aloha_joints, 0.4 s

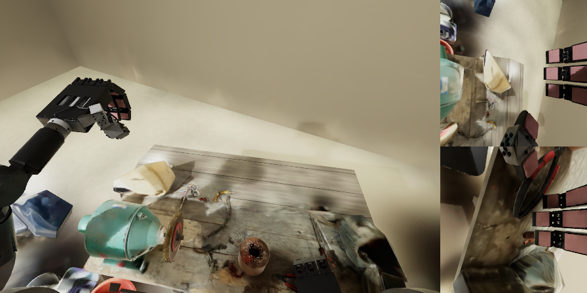R joints 54 -97 -88 -80 -16 -50 -18, 271 -275 41, 54 59 -60, 75 -66 3, 42, tips -28 90 163, -22 149 175, -38 152 136, -35 173 110. L joints 43 68 100 120 -15 -67 162, 603 298 440, 43 -84 -33, -82 -51 25, 65, tips -26 -97 159, -18 -165 176, -26 -185 150, -25 -204 122. Torso joints 125. Base. Camera 109 1 844, 71 0 -71, 0 -100 0
[0.744, 1.190, 1.748, 2.094, -0.258, -1.164, 2.824, 0.53, -0.026, -0.097, 0.159, -0.018, -0.165, 0.176, -0.026, -0.185, 0.150, -0.025, -0.204, 0.122, 0.947, -1.692, -1.528, -1.403, -0.275, -0.876, -0.320, 0.36, -0.028, 0.090, 0.163, -0.022, 0.149, 0.175, -0.038, 0.152, 0.136, -0.035, 0.173, 0.110, 0.125, 0.000, 0.000, 0.000]

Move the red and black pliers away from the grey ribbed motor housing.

[0.744, 1.190, 1.748, 2.094, -0.258, -1.164, 2.824, 0.53, -0.026, -0.097, 0.159, -0.018, -0.165, 0.176, -0.026, -0.185, 0.150, -0.025, -0.204, 0.122, 0.906, -1.673, -1.564, -1.500, -0.241, -0.814, -0.337, 0.35, -0.028, 0.090, 0.163, -0.022, 0.149, 0.176, -0.038, 0.152, 0.136, -0.035, 0.172, 0.110, 0.125, 0.000, 0.000, 0.000]
